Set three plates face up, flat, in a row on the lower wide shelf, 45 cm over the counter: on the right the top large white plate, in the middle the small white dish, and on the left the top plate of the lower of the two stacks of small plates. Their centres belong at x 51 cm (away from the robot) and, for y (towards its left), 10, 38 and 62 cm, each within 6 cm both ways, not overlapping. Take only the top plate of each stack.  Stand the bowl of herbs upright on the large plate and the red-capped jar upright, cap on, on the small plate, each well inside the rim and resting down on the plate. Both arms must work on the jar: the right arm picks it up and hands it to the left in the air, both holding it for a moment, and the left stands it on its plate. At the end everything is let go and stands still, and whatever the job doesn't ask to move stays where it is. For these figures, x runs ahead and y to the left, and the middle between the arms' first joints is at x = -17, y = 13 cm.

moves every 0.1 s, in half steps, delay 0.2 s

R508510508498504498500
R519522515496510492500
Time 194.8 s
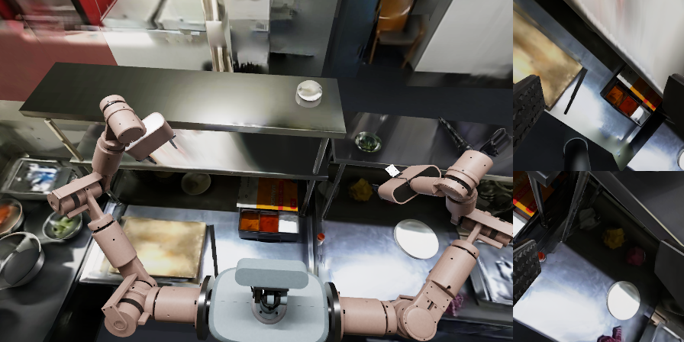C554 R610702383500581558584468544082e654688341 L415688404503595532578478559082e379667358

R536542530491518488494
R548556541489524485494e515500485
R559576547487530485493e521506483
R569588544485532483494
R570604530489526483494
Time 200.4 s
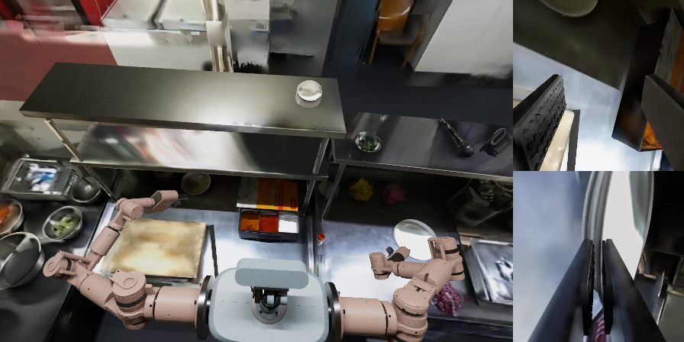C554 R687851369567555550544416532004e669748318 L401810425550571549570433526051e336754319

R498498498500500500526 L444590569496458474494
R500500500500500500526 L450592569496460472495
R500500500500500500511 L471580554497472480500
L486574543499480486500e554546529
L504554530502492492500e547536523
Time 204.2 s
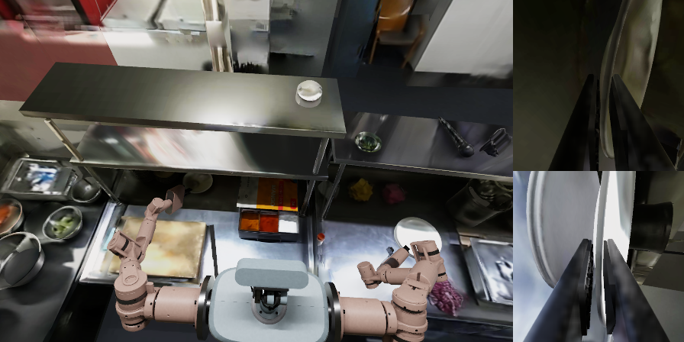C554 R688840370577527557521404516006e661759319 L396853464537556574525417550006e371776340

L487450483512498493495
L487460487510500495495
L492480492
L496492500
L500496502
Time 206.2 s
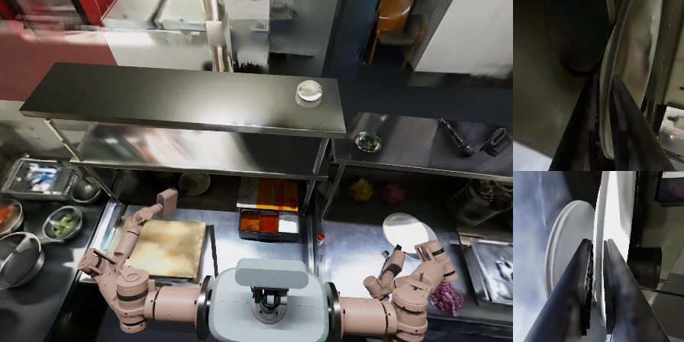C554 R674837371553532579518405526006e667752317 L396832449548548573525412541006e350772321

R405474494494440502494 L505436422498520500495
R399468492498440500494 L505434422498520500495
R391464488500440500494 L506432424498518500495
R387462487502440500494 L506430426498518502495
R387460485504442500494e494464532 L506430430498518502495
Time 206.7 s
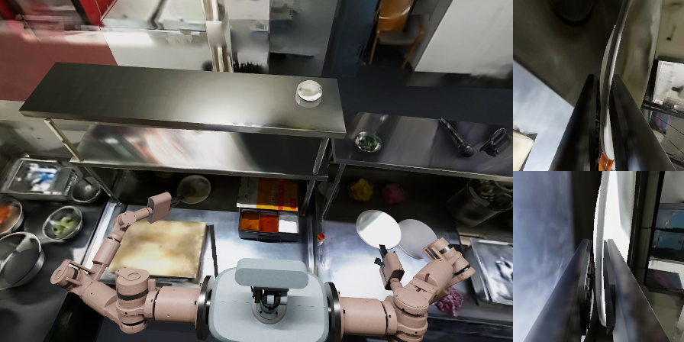C554 R649830369504537593502407537006e673741318 L398815429561549562532413538006e337762310

R383456485504442502494e488462541 L506428432498516502495
R377452489504440502494 L508424431498516502495
R379450493506442502494 L508422433500516502495
R382448499506442502494 L508420439500516502495
R382446503504442504494 L511420441498516502495
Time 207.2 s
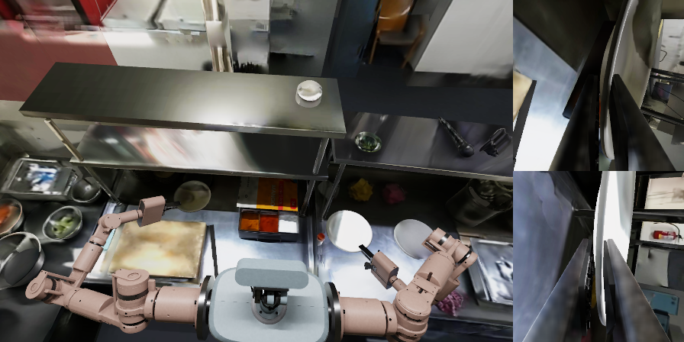C554 R619820365455534582484406530006e671730326 L401796411570551550538414534006e329751301

R385438513504442504494 L515414447500518502495
R387434519506444502494 L519410453500518504495
R393430524506448502494 L524408461500518504495
R393424528504452502494 L526404466502520502495
R401416528504460502494 L531402474502520502495
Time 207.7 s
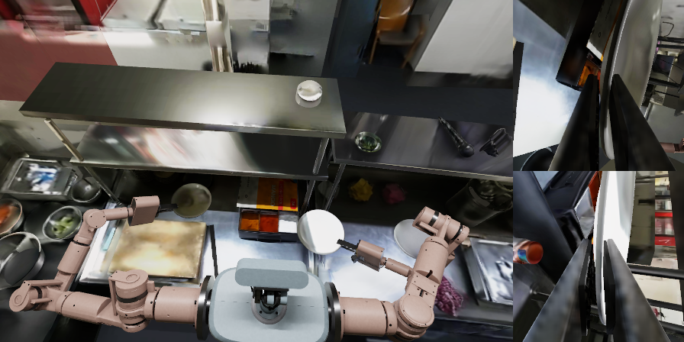C554 R589805367419530550476405517006e660712341 L406775396576553538545415529006e326743299

R409410525504466502494 L533404482500518502495
R415404523504472500494 L538402498502516502495
R417400521504476500494 L541400510504514500495
R423396521504482500494 L544410533504506498495
R427394520504486500494 L545418551
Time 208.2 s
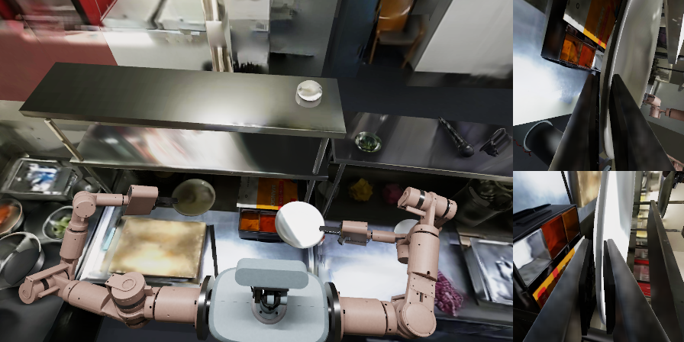C554 R565783374407528523473404508006e641690351 L413751391580555525551417522006e329742314

R431394524502490500494 L544436568504492498495
R433394526502494500494 L543450580504484496495
R434394540504500500494 L543464588504480496495
R437398552504506500494 L543474592504476498495
R446412569502516498494 L541486592502472498495
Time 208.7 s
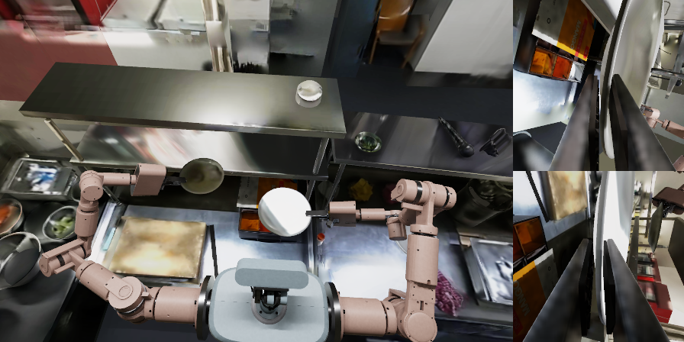C554 R547756380405528515473404506006e625667347 L424734407579552532546415525006e338740335

R451420587502524498494e436440464 L543492592502470498495
R464442604502534498494 L541500586504472500495
R473460614502540498494 L535506582504472500495
R481474617500544498494 L530516564502480500495
R487484615500544498494 L523524547502486500495
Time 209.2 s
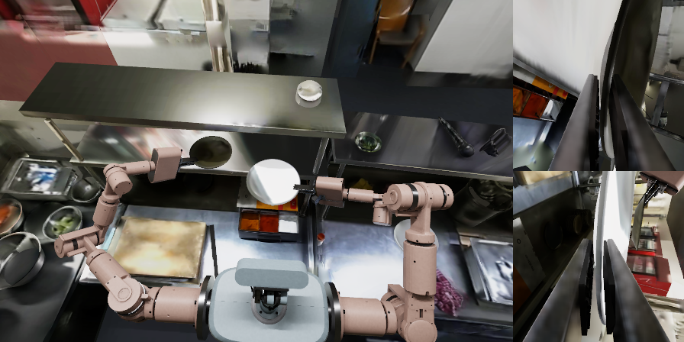C554 R535738402411529535473404512006e610653339 L433732432568550553536414535006e347739346

R488496603500540498494 L513536523502492500495e518530503
R489504591498536498494e464506504 L504544506e507536490
R492522561498524500494e493516514 L502540500
R494530532498514502494 L500530500
R497540512498506500494 L500520500
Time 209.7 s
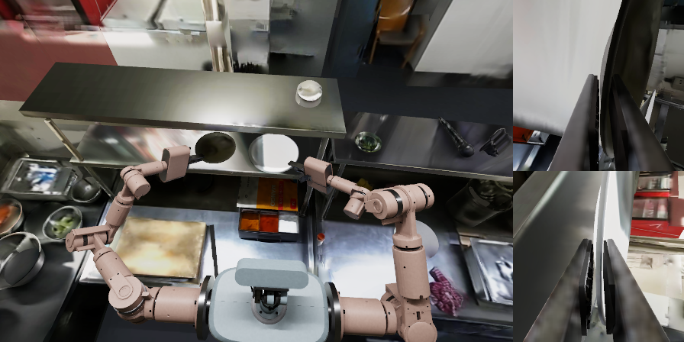C554 R533737429430531564477405521006e598651338 L437740440563549560533413537006e351744349

R498540502e524530527 L500516500
R500532500e539526524 L500508500
R502520502
R500510502
hold
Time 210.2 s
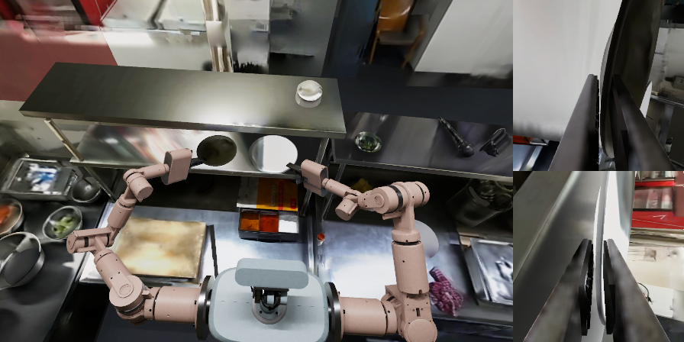C554 R532745432433532567478405523006e600657343 L438744439563550559533413537006e351747348

hold
hold
R500498500500500500514 L500500500500500500514
R500498500500500500511 L500498500500500500512
R500496500
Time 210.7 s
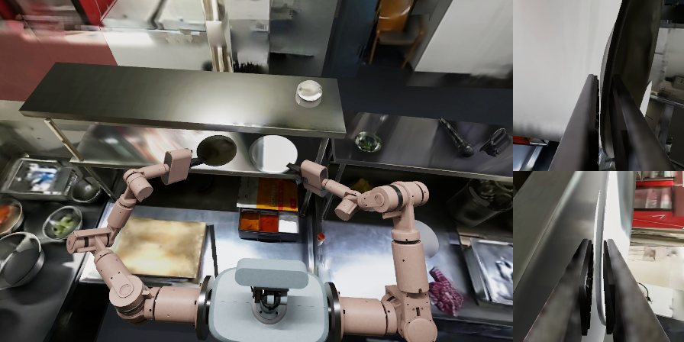C554 R532745432433531567478405522009e601658344 L438744439564549559533413537009e351746348

Re524502501 L500498500
R510496491498502498500e530494492 L491492490
R519492483496504498500 L481488481
R532488468492504492500 L462480464
R544484457487506491500 L447472449
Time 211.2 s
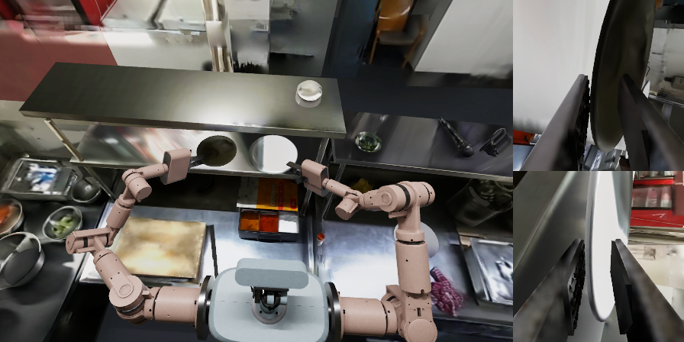C554 R533744431434532568478405523017e604656342 L437742439563549560533413536018e350746346

R545470453478512497500 L432496430498506494500e448510429
R541464450468516504500e552442423 L423520416495512488500e438522395
R530456458465518512500e564454426 L427554422493512488507
R522452465461522518500 L430578432493512490507
R518454471463524518505 L432596464496502496507
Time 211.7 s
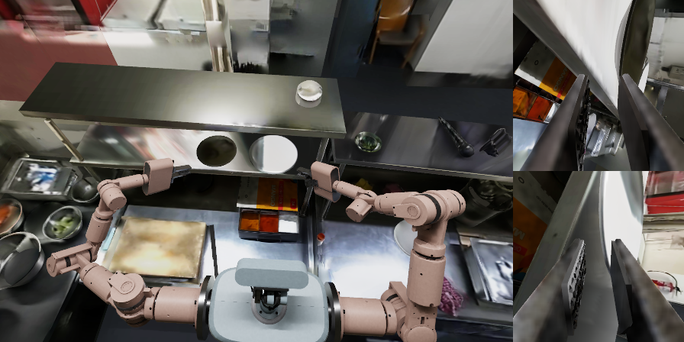C554 R543739420441547565480413545017e611644328 L422741422570546555531411534020e339747330

R518452471465524518505 L431608490496492504500
R536446472473520514500 L434612510501486512500
R552440471477518511500 L439612524503484516500
R573438474486512505500 L442612533501480518505
R587436479 L444606539501478518505
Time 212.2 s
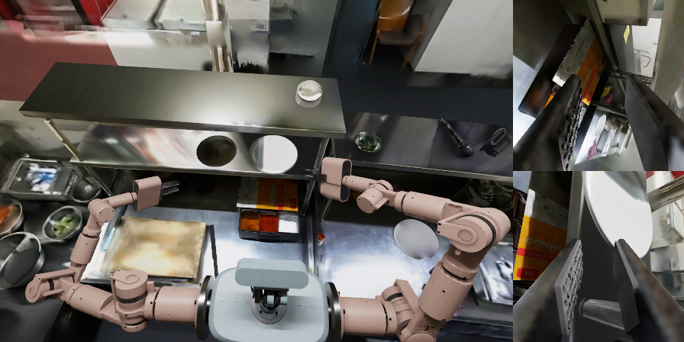C554 R551728411446559559504431573021e624638312 L405765418567547557533412535029e330750308

R595438480506498496505 L441602546501474516505
R597440482512496493505e570514430 L443598549499472514500
R599444486514496491500e556514431 L441592558497468510500
R599446488514496491500 L438584564496462506500
R602450494515498487500 L438580568496458500505
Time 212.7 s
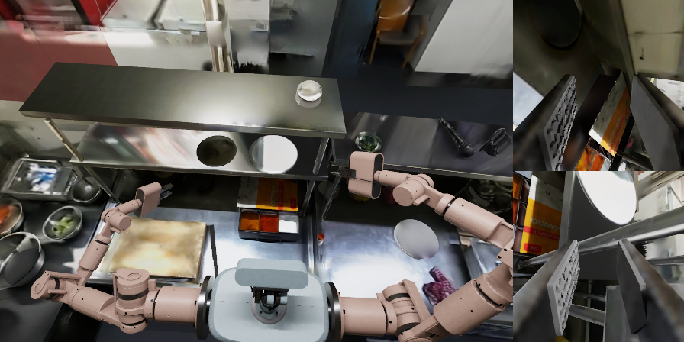C554 R573713406448561560502430572026e643640295 L388791430544555571535417543036e333756305

R602454498513502483500 L438574572496456498505
R601462506511512477500e483484451 L438570576498452496500
R599468514508520473500e449462457 L441566580500452494500
R586478525504526470500 L447568581500458494505
R574490532500530470500 L451572581498460494505
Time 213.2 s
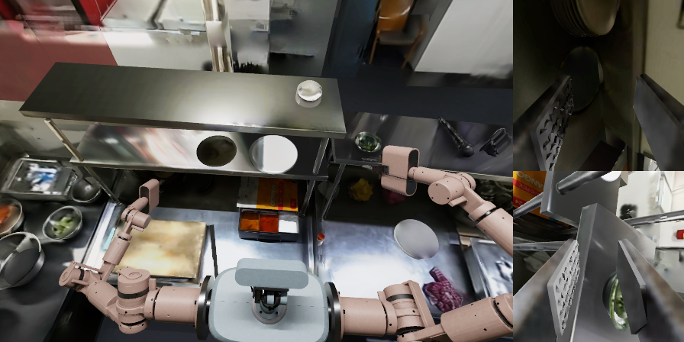C554 R600702406461561569493423564026e649641282 L370811449511558581512418557041e345770315

R552504535496522474500 L474564578500474496500
R534514536497516480500 L494558568500490498500
R514520529497508490500 L501540548
R501522522 L502526536
R499514510 L503512518
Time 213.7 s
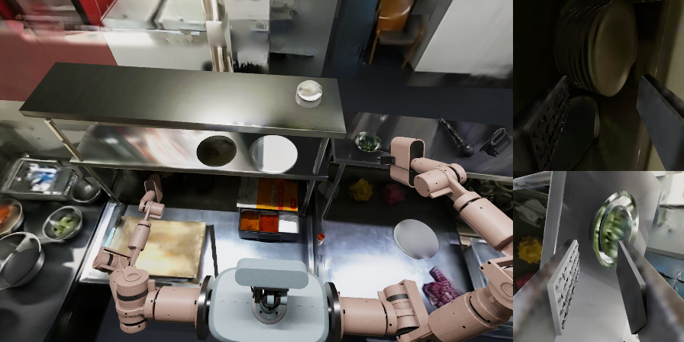C554 R614702414488567574490425566026e630631283 L359827468493558581496419558046e364778330

R500504502 L502502504
hold
hold
hold
hold
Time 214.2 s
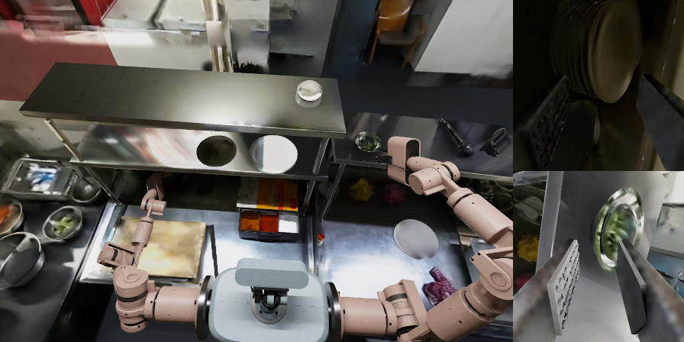C554 R614704416489567573490426566026e629631287 L360830471493558581496419558046e367777335

R501510510 L499512512
R501518518 L495524522
R500526526 L492534535
R500530530 L489540545
R500530528 L492542539
R497526524 L496538530
R497520518 L501528510
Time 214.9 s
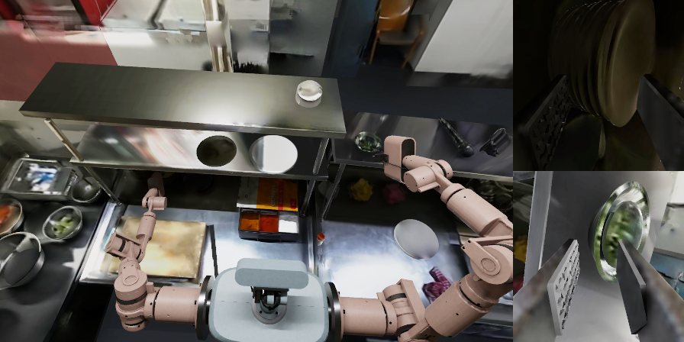C554 R614709422489567573489426566026e628632293 L357839478493558581497419558046e373774343

R499516514 L504516498
R499510510 L501518490
R498504506 L503520488
R500502502500500500474 L501510480
R500500500500500500474 L500504472
